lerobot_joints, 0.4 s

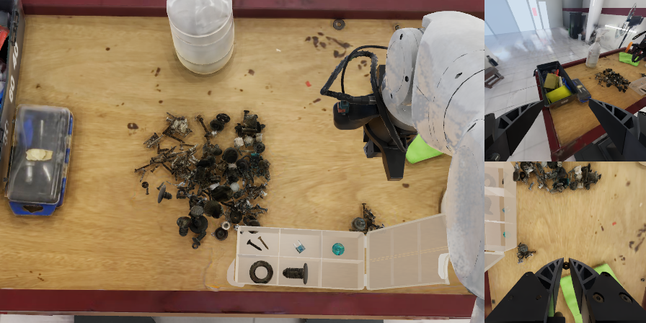R joints 39 -90 -95 -94 91 -11 36, 426 -203 69, -1 10 -99, 100 5 0, 10. L joints 130 -62 -167 -128 -15 49 -82, 259 414 233, 75 -30 -59, -39 -92 -2, 90. Camera 162 -24 918, 26 0 -96, 2 -100 0
{"right_j1.pos": 39.1, "right_j2.pos": -90.3, "right_j3.pos": -94.7, "right_j4.pos": -94.4, "right_j5.pos": 90.8, "right_j6.pos": -10.5, "right_j7.pos": 35.6, "right_grip.pos": 11, "left_j1.pos": 130.0, "left_j2.pos": -62.4, "left_j3.pos": -167.2, "left_j4.pos": -128.5, "left_j5.pos": -15.4, "left_j6.pos": 48.9, "left_j7.pos": -82.5, "left_grip.pos": 100}

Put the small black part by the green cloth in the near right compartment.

{"right_j1.pos": 39.7, "right_j2.pos": -90.4, "right_j3.pos": -94.5, "right_j4.pos": -95.9, "right_j5.pos": 90.9, "right_j6.pos": -10.4, "right_j7.pos": 34.9, "right_grip.pos": 0, "left_j1.pos": 130.0, "left_j2.pos": -62.4, "left_j3.pos": -167.2, "left_j4.pos": -128.5, "left_j5.pos": -15.4, "left_j6.pos": 48.9, "left_j7.pos": -82.5, "left_grip.pos": 100}
